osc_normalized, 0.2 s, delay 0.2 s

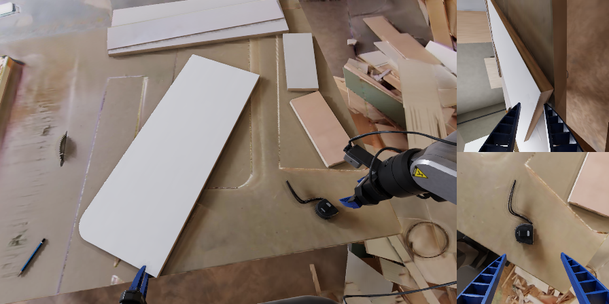R 341 -357 164, 20 19 -96, 54 -84 -5, 79. L 240 269 23, 90 -14 -42, -42 6 -91, 33. Camera 150 -27 882, 46 -2 -89, -15 -99 -6

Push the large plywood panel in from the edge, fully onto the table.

[0.000, 0.000, 0.000, 0.000, 0.000, 0.000, -0.56, -0.083, 0.040, 0.204, 0.000, 0.000, 0.000, 0.37]
